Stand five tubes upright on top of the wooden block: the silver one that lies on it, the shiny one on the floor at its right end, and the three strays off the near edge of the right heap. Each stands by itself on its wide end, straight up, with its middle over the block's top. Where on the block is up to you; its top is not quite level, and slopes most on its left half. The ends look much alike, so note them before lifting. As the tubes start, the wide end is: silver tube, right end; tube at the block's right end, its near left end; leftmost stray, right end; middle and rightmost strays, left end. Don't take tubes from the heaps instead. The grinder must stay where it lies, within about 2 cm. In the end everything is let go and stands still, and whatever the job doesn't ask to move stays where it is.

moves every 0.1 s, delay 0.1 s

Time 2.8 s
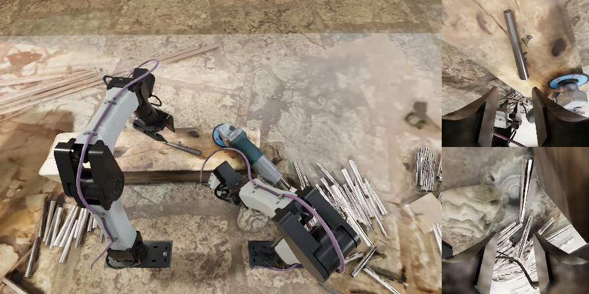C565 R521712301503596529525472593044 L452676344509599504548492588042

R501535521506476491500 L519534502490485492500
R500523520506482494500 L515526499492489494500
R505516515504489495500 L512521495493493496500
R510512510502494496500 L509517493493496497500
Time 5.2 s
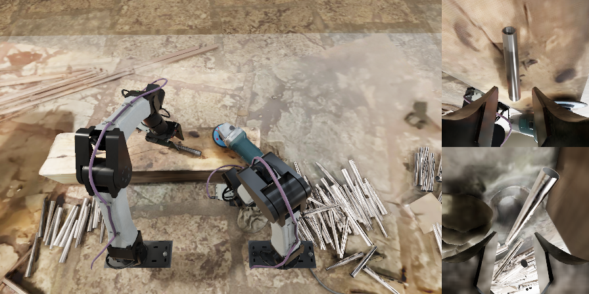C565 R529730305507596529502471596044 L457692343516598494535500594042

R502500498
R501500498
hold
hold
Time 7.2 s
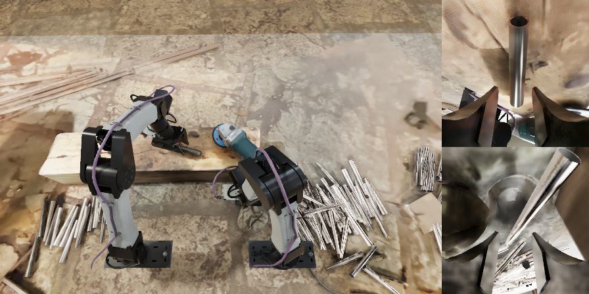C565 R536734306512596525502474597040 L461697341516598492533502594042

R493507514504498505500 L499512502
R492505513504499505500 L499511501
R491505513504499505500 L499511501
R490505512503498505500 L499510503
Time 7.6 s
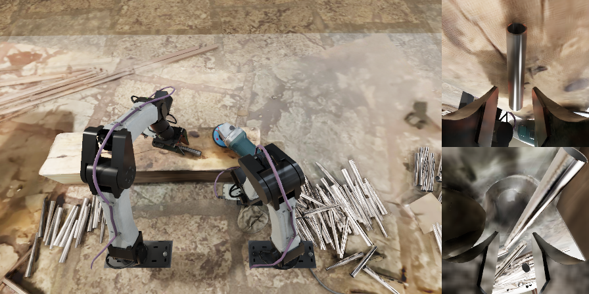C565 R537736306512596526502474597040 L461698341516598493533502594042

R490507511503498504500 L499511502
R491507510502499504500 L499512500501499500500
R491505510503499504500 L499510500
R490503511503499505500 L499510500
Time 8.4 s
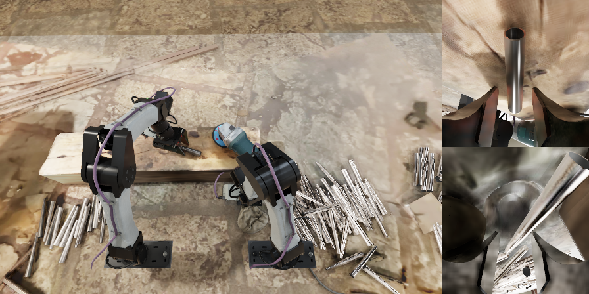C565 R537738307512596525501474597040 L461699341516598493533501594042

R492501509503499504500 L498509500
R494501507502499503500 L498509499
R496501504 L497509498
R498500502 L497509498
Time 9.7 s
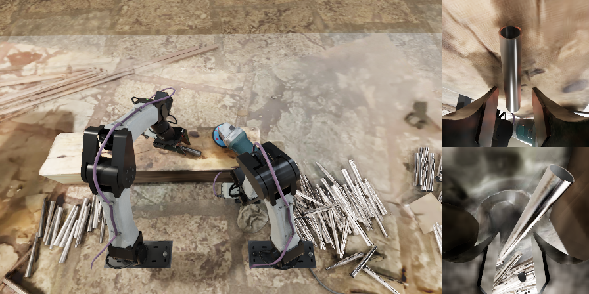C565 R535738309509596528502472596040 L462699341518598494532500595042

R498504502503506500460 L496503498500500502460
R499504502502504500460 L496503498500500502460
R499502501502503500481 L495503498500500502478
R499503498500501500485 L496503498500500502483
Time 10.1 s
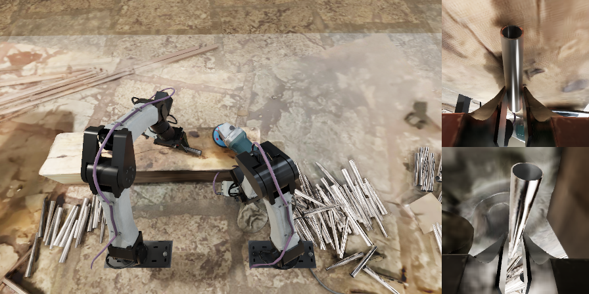C565 R535738310510595530506470595016 L462699342519598494532500595018

R499503498500501499485 L496503498500500502483
R499502498500500499485 L496503498500500502483
R500500495499501499490 L497499496499500502490
R501498491498501498490 L499495494498500501490
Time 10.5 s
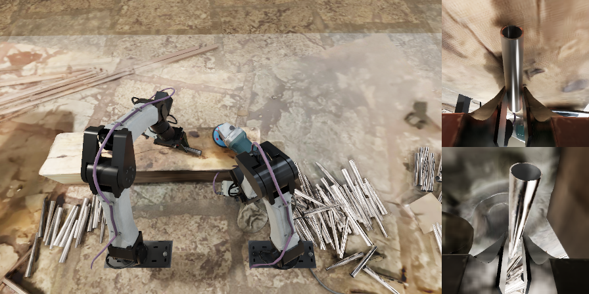C565 R535738310510595530507469595016 L462699342519598494532500595018

R499494489497502498490 L499487497499500501490
R497490487497502498490 L499479500500500500490
R491487485496502498490 L494469504505504504490
R486484485495503498490 L489458510510508507490
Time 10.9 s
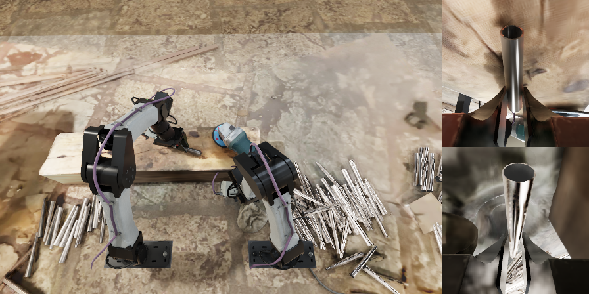C565 R533738308511595528507471595015 L462699341518598492532502595018

R478482487496503499490 L485455517517511510490
R474483490496504499490 L484453519521513511490
R481485490496504498490 L486457517519512509490
R486487492497504498490 L489464513516509506490
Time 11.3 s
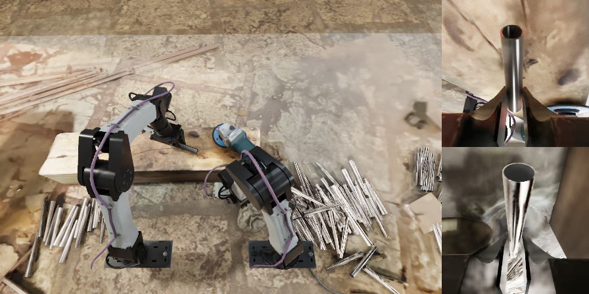C565 R525736307509596526507473596015 L459693343510599500539496592018

R491488493497503498490 L491471510513507505490
R490488496 L493474509512506503490
R490488499500501500490 L494474508512505503490
R491488499 L495474508511505502490
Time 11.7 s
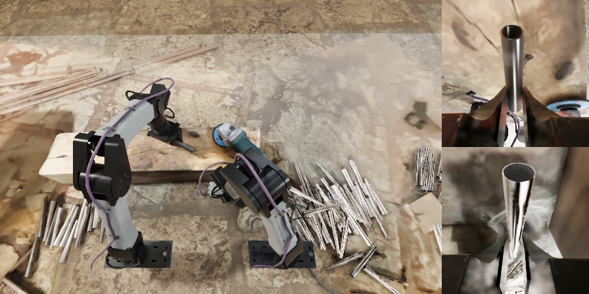C565 R520735307510597524508475596015 L457691343506600505544493590018

R493489497 L495474508511504502490
R491489499 L495474509511504502490
R490488500 L495474508511504502490
R491489500 L496474509511503501490
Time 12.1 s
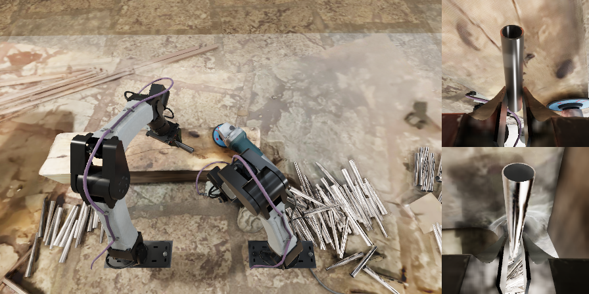C565 R518734307509597524508475596015 L456690343505600506545492589018

R496490497 L496475509511503501490
R499491496 L497476509510503501490
R501491496 L497477509510503501490
R501491496 L497477510509503501490
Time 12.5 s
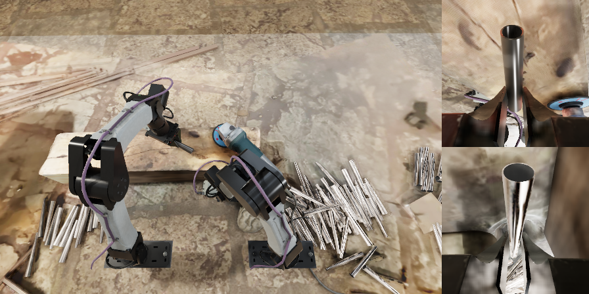C565 R516734307509597524508475596015 L456689343505600507546491589018

R501491497 L497477510509502501490
R500491497 L498479509508502500490
R500491499 L499485508507501500490
R500493501 L499492506504501500490
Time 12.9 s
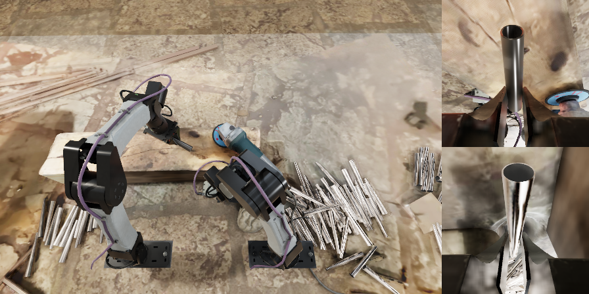C565 R516733306510597523508476597015 L455684344504599514548486587018

R501496501 L499498504
R501499501 L499500502
R501499501
hold
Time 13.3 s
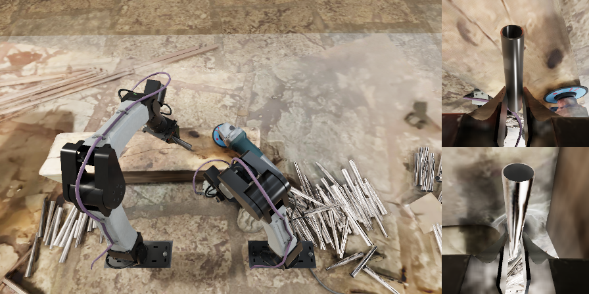C565 R516732306510597523509476597015 L455683345504599515548485586018

hold
hold
hold
hold
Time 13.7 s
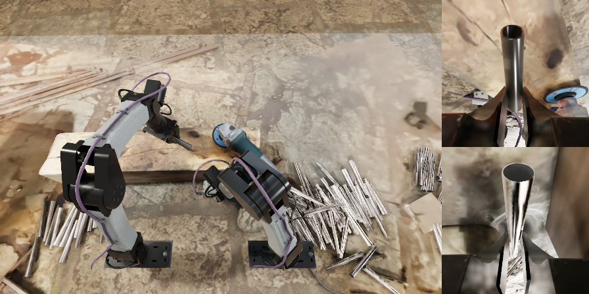C565 R517732306511597523509476597015 L455683345504599515548485586018

hold
hold
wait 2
R490499490494503500490 L493501507506503503490
R480498480489507499490 L487500515513507506490
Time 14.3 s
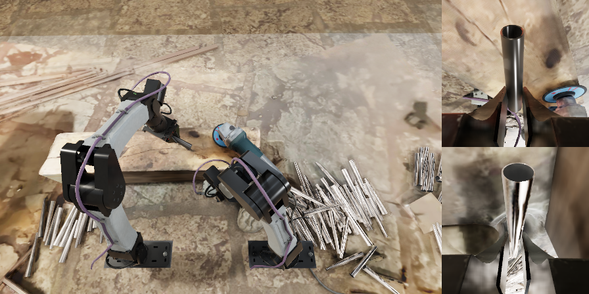C565 R516731306511597523509476597015 L455683345504599516549484586018

R467499478487508500490 L480498518518510509490
R464503475485509501490 L473496516520511511490
R482508473485508499490 L477494513516508509490
R488515469483508497490 L475492513518509510490
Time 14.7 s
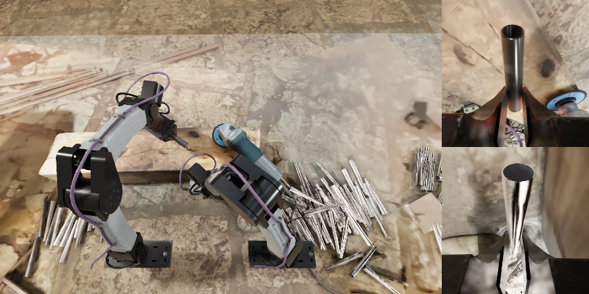C565 R500727307506598520515479597015 L450683350499595531558476578018

R486518466482508497490 L472492512520510512490
R488517471485506497490 L477495507516508510490
R482517472486505499490 L474490511518508511490
R481519470485505499490 L472487515521509513490
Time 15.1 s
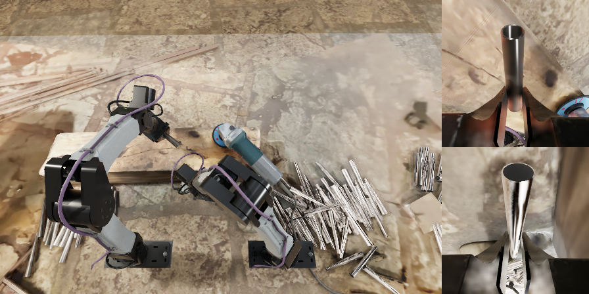C565 R493728303507599513519486597015 L444682351494589544567471568018

R479523471485504499490 L468486514523510515490
R479525472486504500490 L467482516525510517490
R488525474488503499490 L468478520526510517490
R495526477489503498490 L470477521527510518490
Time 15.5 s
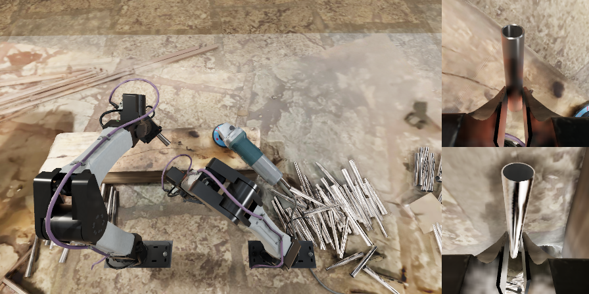C565 R483732299504600507521492597015 L435681352488579560577470556018

R503526480490502497490 L472475521527510518490
R508525482491502496490 L473473520527510518490
R509522484492501496490 L475469520528510518490
R508520485492501497490 L476466520529510518490
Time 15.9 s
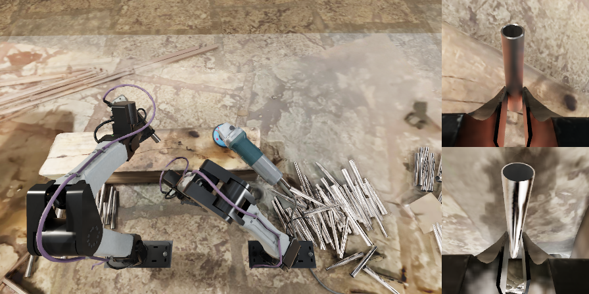C565 R482736297506600504522494597015 L427678355483564575587473542018

R507519486493501498490 L479464518530510519490
R507518486493501498490 L482462517530511519490
R508517487493501498518 L486463514529511519490
R507517487493500498518 L489462513529513520490
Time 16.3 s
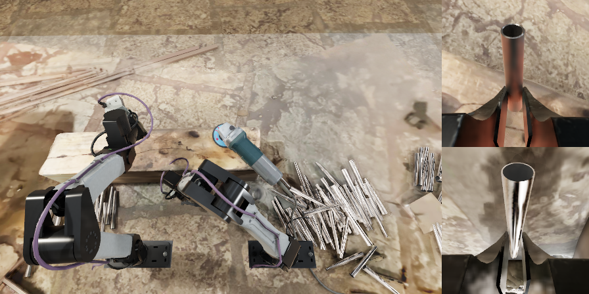C565 R482736297506600504522495597016 L419675357479545587594483531018

R507516487493500498515 L492464510528513521490
R507516487493500498500 L494467509527514523490
R507516487493501498500 L498486505519511517490
R506514489494500498500 L500508501511509512490
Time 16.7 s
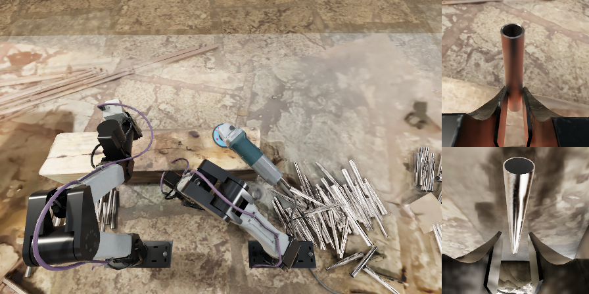C565 R483738296507600502522496597031 L416670359481527595598495521018

R503507493496500500500 L501527496505506507490
R502499496498500500500 L502524495502505504490
R504495495497500499500 L503513497503504502490
R505487494497500499500 L503498501507504501490
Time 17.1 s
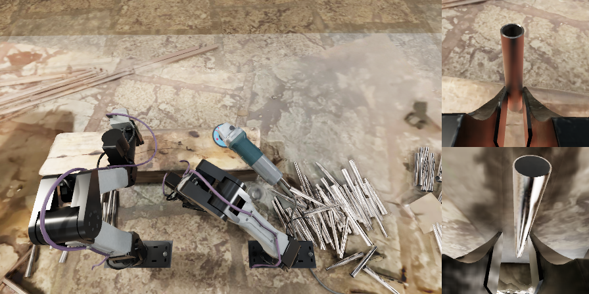C565 R484740295509600500522499597031 L415680357483527595598502517018

R506480493497500498500 L503496502508503501490
R506469493497501498500 L503501500506503501490
R504461496499502499500 L503504499505503501490
R501460499 L503503498504503500490
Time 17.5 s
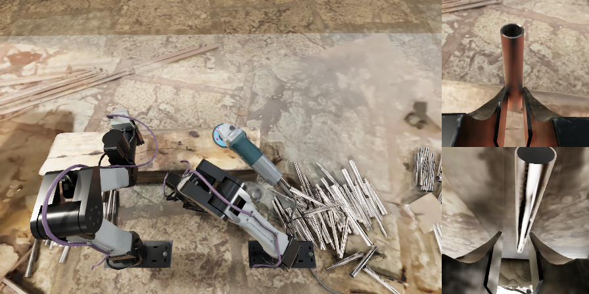C565 R485736293510599496523502597031 L415679358483524596599502517018

R502463500502503501500 L503502498504503500490
R505469498501503501500 L503501497504503500490
R508472497501503501500 L503501497504503500490
R508474498501503500500 L504503497503503500490
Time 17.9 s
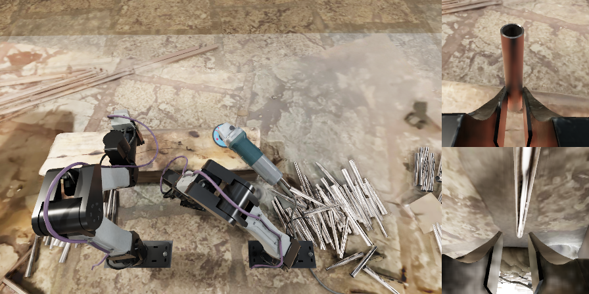C565 R484730293507600497524501597031 L415680358483523596599502517018

R507475499501503501500 L504503497503503500490
R506477500502503501500 L504503497503503500490
R506480499501503500500 L503502497503503500490
R506483500 L504504497502503500490
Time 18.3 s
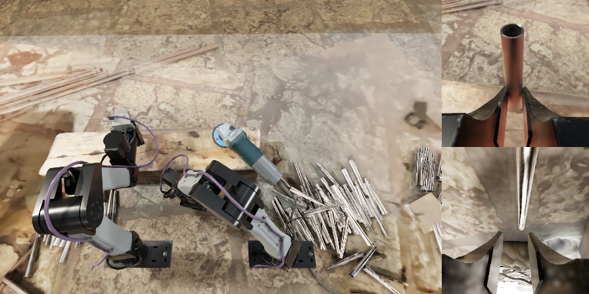C565 R484726293506600497526501597031 L415680359483523596599502517018

R506486500 L504507496502503500490
R505486501 L504508496502503500490
R504486501 L504506496502503500490
R504486501 L504502496503503500490
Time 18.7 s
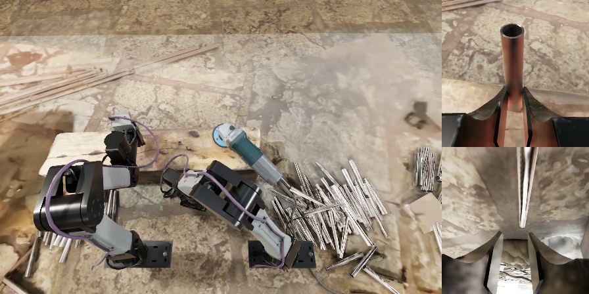C565 R484726292507600497526501596031 L415682358483524596599503517018

R504488501 L504499497503503500490
R504493501 L504500497503503500490
R505498501 L504500497503503500490
R504501501 L503499498503503500490
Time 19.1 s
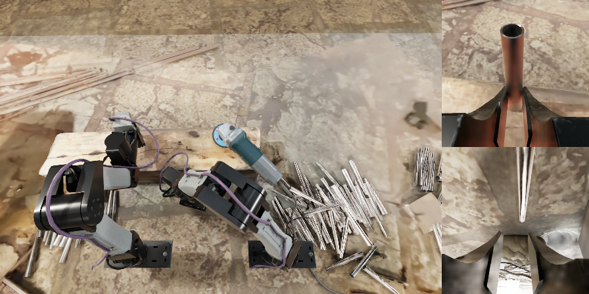C565 R485722292506600497527501596031 L416683358484524596599502516018

R503501501 L502498500503502500490
hold
hold
hold
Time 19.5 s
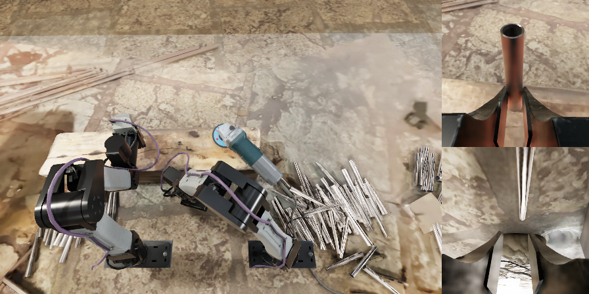C565 R485722292506600497527501596031 L416682358486522597599502514018

hold
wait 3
L499503499
L499504499
L499504500499500500531
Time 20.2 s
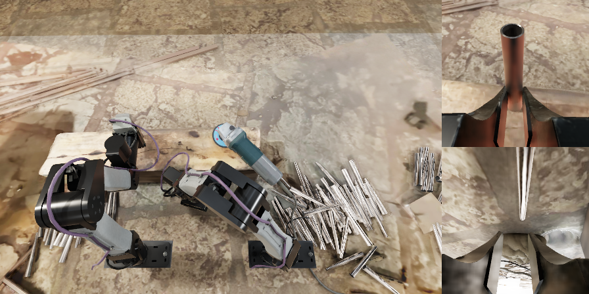C565 R485722292506600497527501596031 L416683358486521597599502514018

L500502500499500500531
L500502500499500500525
L500502500
L500502500
